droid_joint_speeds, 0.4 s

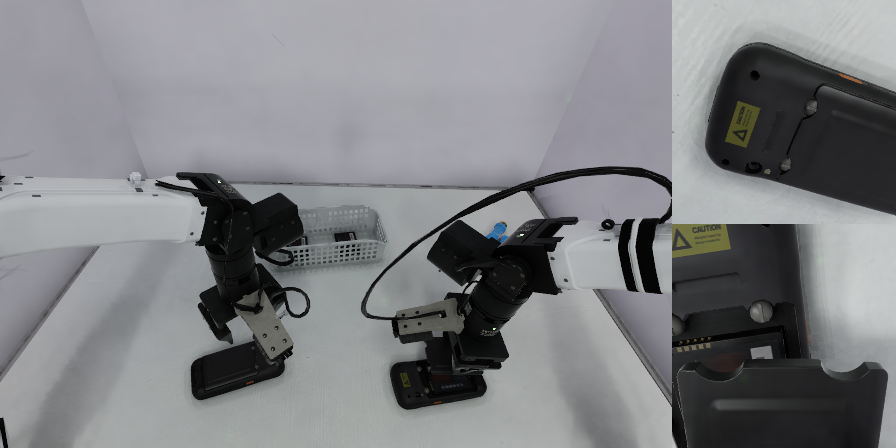R joints 44 93 59 -48 -3 -49, 212 -190 66, 5 11 -99, 100 3 5, 59. L joints -48 108 83 -65 0 92, 236 143 89, 0 0 -100, -65 76 0, 69. Camera -86 4 589, 76 0 -65, 2 -100 2

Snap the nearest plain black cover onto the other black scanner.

[0.07, 0.00, -0.09, 0.10, -0.01, -0.08, 0.49, 0.00, 0.00, 0.00, 0.00, 0.00, 0.00, 0.27]
